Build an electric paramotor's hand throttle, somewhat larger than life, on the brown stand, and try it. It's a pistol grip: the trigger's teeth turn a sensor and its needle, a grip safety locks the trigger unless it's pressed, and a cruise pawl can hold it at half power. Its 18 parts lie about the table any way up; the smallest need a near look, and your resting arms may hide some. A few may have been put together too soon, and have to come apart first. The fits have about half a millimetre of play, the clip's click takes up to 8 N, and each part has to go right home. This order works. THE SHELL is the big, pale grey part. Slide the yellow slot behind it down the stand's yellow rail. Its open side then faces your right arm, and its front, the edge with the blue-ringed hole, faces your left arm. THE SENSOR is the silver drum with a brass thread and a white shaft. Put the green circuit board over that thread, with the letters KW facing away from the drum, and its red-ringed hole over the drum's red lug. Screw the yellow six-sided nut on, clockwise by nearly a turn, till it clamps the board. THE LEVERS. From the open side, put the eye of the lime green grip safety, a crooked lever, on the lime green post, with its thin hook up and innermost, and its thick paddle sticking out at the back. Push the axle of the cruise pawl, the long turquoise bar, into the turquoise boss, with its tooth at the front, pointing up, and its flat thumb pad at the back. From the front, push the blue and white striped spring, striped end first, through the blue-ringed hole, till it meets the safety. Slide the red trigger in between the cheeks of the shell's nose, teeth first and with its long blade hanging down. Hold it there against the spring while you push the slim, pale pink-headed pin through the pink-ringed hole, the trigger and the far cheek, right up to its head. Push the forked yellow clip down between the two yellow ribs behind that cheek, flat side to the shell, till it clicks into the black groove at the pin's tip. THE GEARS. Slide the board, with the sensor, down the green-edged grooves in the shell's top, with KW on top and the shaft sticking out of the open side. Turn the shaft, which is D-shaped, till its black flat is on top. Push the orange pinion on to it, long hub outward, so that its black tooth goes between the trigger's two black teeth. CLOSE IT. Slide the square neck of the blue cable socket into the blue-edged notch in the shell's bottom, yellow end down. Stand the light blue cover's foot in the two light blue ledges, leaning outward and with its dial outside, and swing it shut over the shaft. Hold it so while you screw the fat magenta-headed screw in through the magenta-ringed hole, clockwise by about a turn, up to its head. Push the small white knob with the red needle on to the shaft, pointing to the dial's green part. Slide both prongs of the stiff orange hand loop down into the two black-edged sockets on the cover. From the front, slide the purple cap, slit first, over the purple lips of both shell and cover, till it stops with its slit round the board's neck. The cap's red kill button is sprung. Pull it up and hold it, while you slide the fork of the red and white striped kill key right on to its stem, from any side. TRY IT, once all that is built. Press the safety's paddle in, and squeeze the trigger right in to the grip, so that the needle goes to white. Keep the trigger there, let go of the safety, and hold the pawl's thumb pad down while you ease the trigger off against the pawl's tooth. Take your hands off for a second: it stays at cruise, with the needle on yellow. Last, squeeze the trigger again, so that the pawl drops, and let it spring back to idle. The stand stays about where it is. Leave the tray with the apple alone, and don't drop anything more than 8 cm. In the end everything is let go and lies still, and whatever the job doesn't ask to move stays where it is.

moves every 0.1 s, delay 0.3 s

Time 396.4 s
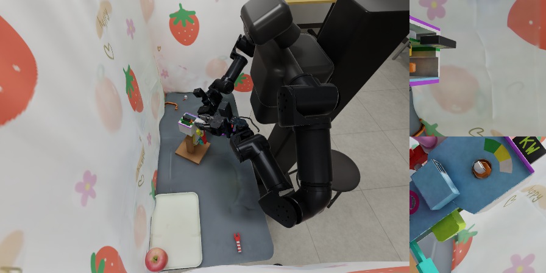C556 R494704404463511408429560536023e564653507 L494674391414526543545500589034e576645290

R496495500491502486490
R495495500490502486490
R495495500490503486490
R494495500491503486490
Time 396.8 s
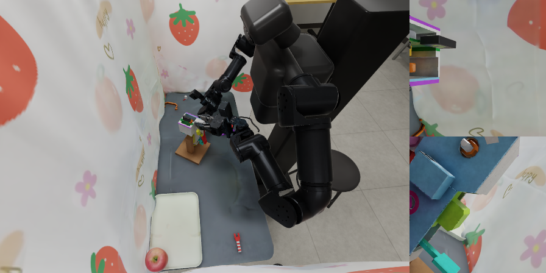C556 R494704403464509407447580529023e563653507 L494674391414526543545500589034e576645290

R494495500491503486490
R494495501491503486490
R494496501492504485490
R493496500492504485490
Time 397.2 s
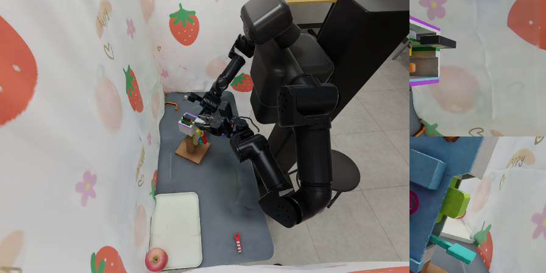C556 R494704403465507407469593519023e562653507 L494674391414526543545500589034e576645290

R493496500491504486490
R492496500491504486490
R492497501491504485490
R491497501491504486490
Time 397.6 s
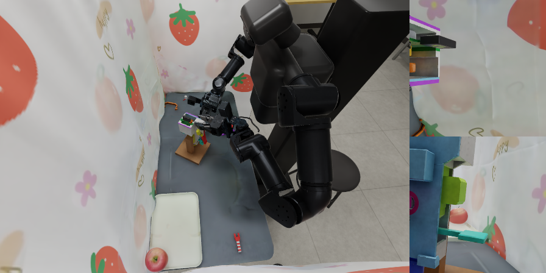C556 R494704403464506407495599509023e561654506 L494674391414526543545500589034e576645290

R491498502492505486490
R491497502495504493490
R491497502498504500490
R491497502499504501490
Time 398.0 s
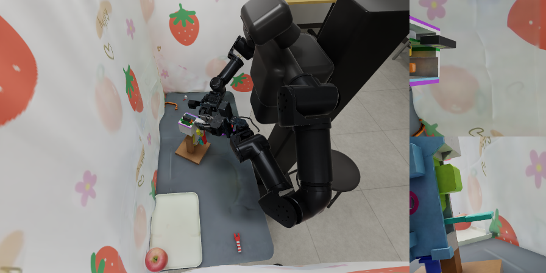C556 R493704403464504407520598497023e561655504 L494674391414526543545500589034e576645290

R491497501499504501490
R491497502499503502490
R491497502500503502490
R491497502500504502490
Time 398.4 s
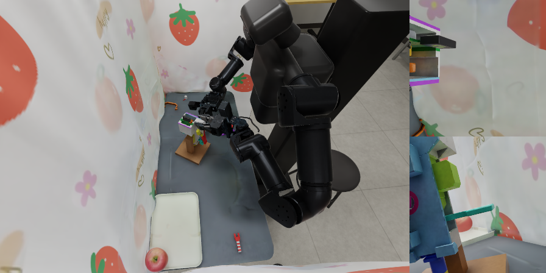C556 R493704403464504407525597494023e561655504 L494674391414526543545500589034e576645290

R491497502499504502490
R492497502499504502490
R500500500500500500490
hold
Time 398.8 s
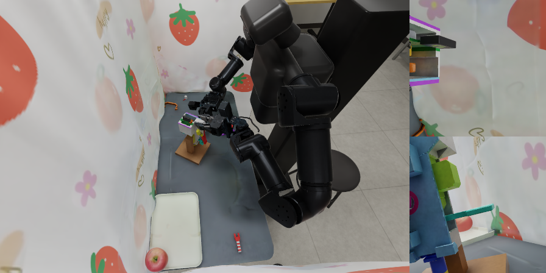C556 R493704403464504407525597495023e560655504 L494674391414526543545500589034e576645290

R498500501
R498500502
R497500502
R496500502
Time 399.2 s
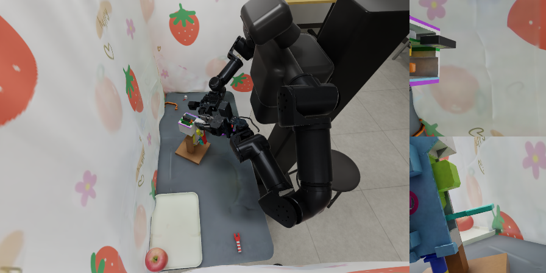C556 R493704403465504407525597495023e560655504 L494674391414526543545500589034e576645290

R496500502
R496500502
R497500502500502501522
R497500502500502501522
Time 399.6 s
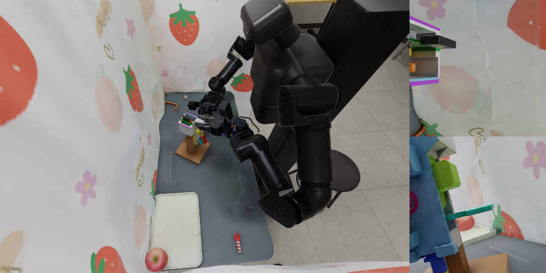C556 R493704403465504406526597495023e560655504 L494674391414526543545500589034e576645290

R496500502500502501518
R497502502500502501505
R498502501
hold
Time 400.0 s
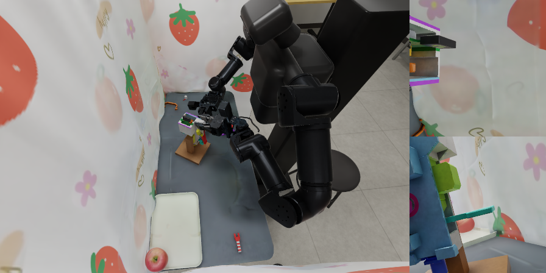C556 R493704403465504406525597494041e560655504 L494674391414526543545500589034e576645290

hold
R500501500499503500500
R501501499498506501500
R504501498497507501500
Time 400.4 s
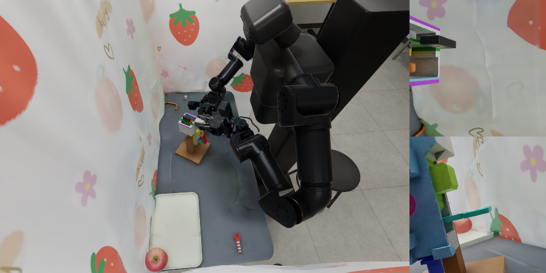C556 R493704403464503407524597494043e561656503 L494674391414526543545500589034e576645290

R505501498497507501500
R504500499498504500500
R502500499
hold
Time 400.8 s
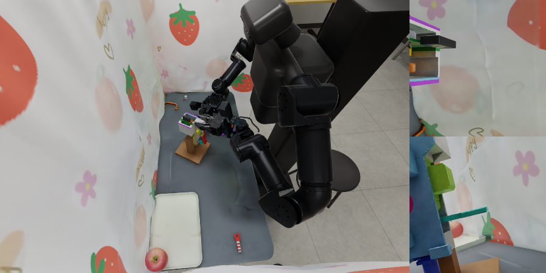C556 R493705403456500410522597490043e564657502 L494674391414526543545500589034e576645290

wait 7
R500500500506500512500
R500500500512500523500
R501499500517501534500
R502499500522500542500
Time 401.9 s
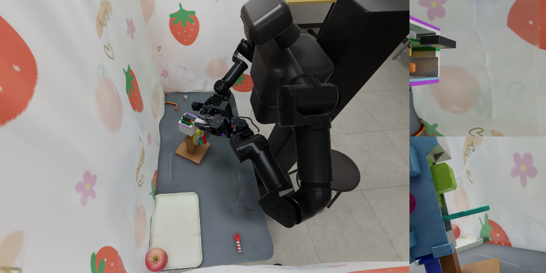C556 R493705403454499411518598490043e566657501 L494674391414526543545500589034e576645290

R504499499523500543500
R504499499522500543500
R504500498522500544500
R503501499522500544500
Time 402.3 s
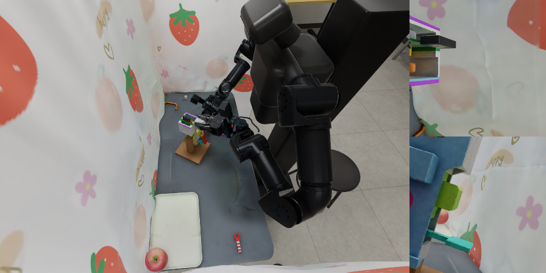C556 R492705404454500411464592518043e569657501 L494674391414526543545500589034e576645290

R502502499521500541500
R501502500520501538500
R499501501518501536500
R498500501518500534500
